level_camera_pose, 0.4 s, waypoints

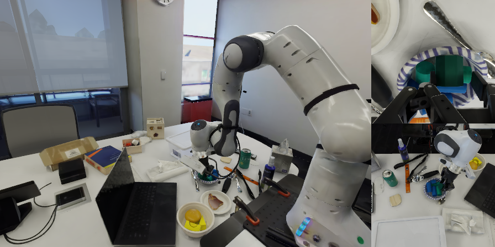R 114 612 833, 13 95 28, -77 -8 64, 52. Camera 673, 1 36 93, 100 -3 0
R529653458513595528423492564052

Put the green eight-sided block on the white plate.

R529656458513595528423491564052
